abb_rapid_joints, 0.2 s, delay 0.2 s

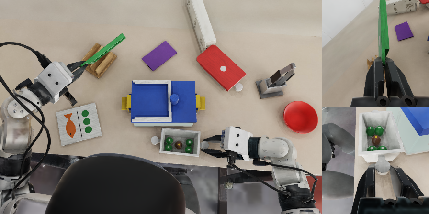R joints -7 -56 14 -1 24 -7 71, 198 -121 27, -1 83 -56, 100 0 -1, 20. L joints -6 40 18 -26 -5 28 -47, 321 200 122, 82 -45 -35, -57 -70 -44, 4. Camera 76 -27 682, 30 5 -95, 17 -99 0
T_ROB_R: MoveAbsJ [-6.7,-55.9,13.8,-0.8,24.5,-6.6,70.6], vmax, fine, tool0;
T_ROB_R: g_MoveTo 20.0;
T_ROB_L: MoveAbsJ [-5.9,40.4,18.0,-26.2,-5.1,27.9,-47.0], vmax, fine, tool0;
T_ROB_L: g_MoveTo 3.8;

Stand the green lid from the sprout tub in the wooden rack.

T_ROB_R: MoveAbsJ [-6.7,-55.7,14.4,-0.7,24.4,-6.8,70.8], vmax, fine, tool0;
T_ROB_R: g_MoveTo 0.0;
T_ROB_L: MoveAbsJ [-17.6,45.7,17.6,-21.3,-10.5,54.0,-49.0], vmax, fine, tool0;
T_ROB_L: g_MoveTo 0.0;
